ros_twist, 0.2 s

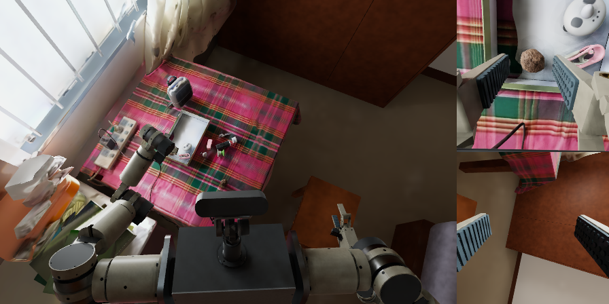R 212 -448 96, 92 0 -39, 39 1 92, 76. L 517 259 54, 16 -7 -99, -38 -93 0, 43. Camera 44 17 1248, 36 -2 -93, -4 -100 1

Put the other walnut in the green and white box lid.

right_twist: {linear: {x: 0.000, y: 0.000, z: 0.000}, angular: {x: 0.00, y: 0.00, z: 0.00}}
right_gripper: {position: 0.076}
left_twist: {linear: {x: -0.002, y: -0.003, z: 0.059}, angular: {x: 0.00, y: 0.00, z: 0.00}}
left_gripper: {position: 0.043}
